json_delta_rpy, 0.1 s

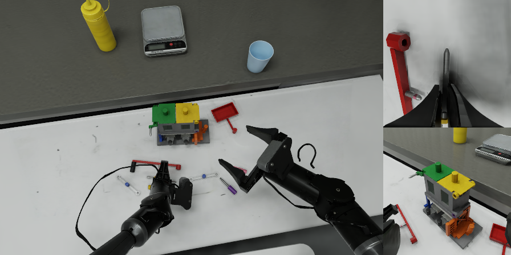R 328 -133 232, 70 62 -36, 66 -75 0, 99. L 313 70 18, 46 1 -89, -86 26 -44, 4. Camera 161 1 794, 38 -5 -92, -14 -99 0

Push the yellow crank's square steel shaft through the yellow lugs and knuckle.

{"right": {"grip": 1.00}, "left": {"position": {"x": -0.5, "y": 0.3, "z": 6.8}, "rotation": {"roll": -0.3, "pitch": 0.1, "yaw": 0.4}, "grip": 0.00}}
